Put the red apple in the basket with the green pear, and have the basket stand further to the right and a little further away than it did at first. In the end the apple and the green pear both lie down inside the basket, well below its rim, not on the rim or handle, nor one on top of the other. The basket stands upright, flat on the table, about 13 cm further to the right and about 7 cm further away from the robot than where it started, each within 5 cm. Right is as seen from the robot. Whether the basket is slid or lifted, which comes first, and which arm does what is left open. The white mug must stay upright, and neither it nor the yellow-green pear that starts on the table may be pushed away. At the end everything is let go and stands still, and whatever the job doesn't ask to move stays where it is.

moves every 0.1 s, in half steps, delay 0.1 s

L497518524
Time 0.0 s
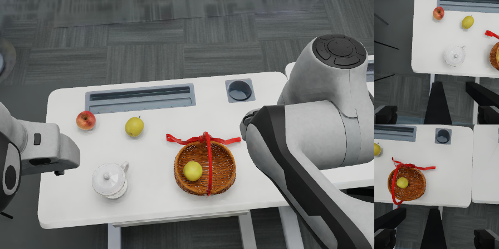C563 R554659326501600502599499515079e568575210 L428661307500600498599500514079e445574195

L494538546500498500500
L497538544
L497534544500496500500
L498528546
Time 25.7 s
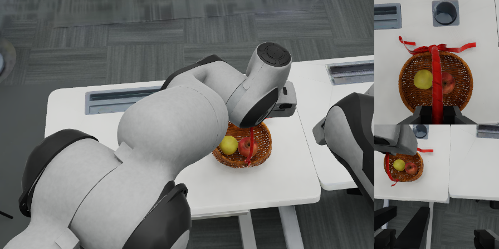C563 R589659324501600502599499515078e567575209 L546706359500600500600500503010e478599279

L507508507
L507508505
L507508507
L503504504
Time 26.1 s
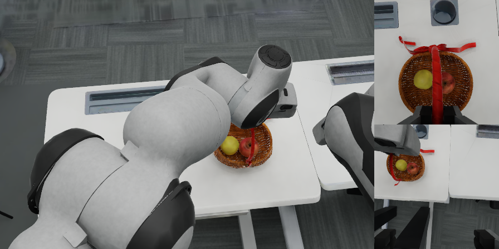C563 R589659324501600502599499515078e567575209 L547708360500600500600500503010e479601280

hold
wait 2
L500502502500500500527
L500502502500500500527
L500502500500500500524
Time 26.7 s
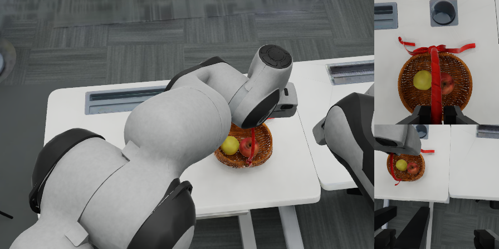C563 R589659324501600502599499515078e567575209 L548709360500600500600500503023e479602280

hold
hold
hold
hold
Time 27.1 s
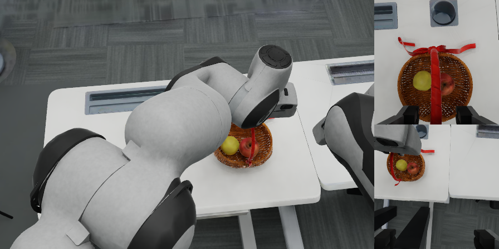C563 R589659324501600502599499515078e567575209 L548709361500600500600500503036e479602280

hold
hold
L500472500
L500444500
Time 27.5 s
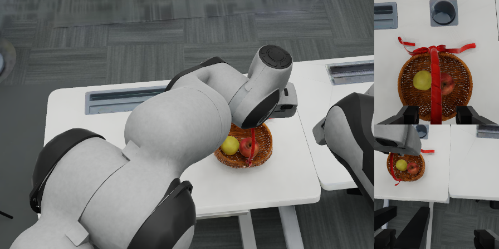C563 R589659324501600502599499515078e567575209 L548708361500600500600500503036e479601280

L498414500498500502540
L498408498498500502540
L502422500498500500528
L502434498500500498507
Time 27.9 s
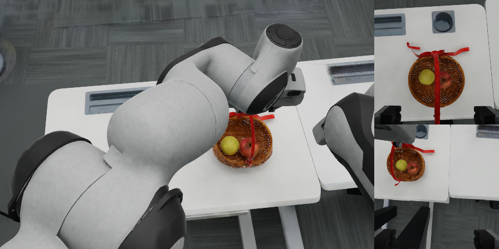C563 R589659324501600502599499515078e567575209 L548691361499600501600501503074e476595276

L500468500
L500492498
L500508498
L502504500
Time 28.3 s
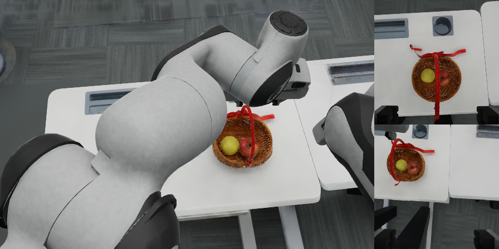C563 R589659324501600502599499515078e567575209 L547685360499600501600501503077e475592274

hold
hold
hold
hold
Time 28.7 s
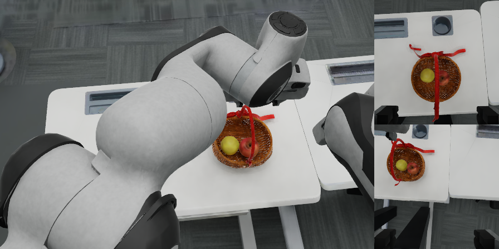C563 R589659324501600502599499515078e567575209 L547685360500600501600500503077e475592274

hold
hold
hold
hold
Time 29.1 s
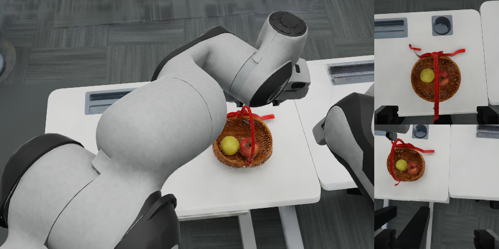C563 R589659324501600502599499515078e567575209 L548685360500600501600500503077e475593274

hold
hold
hold
hold
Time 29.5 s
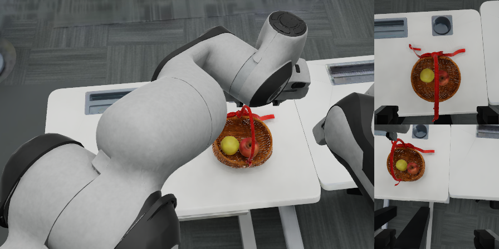C563 R589659324501600502599499515078e567575209 L548685360500600501600500503077e475593274

hold
hold
hold
hold
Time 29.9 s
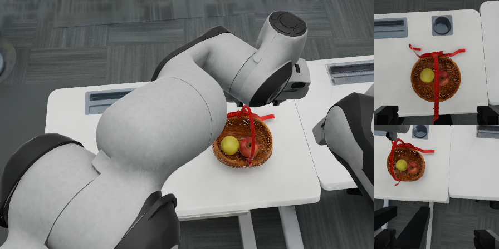C563 R589659324501600502599499515078e567575209 L548685361500600501600500503077e475593274

done
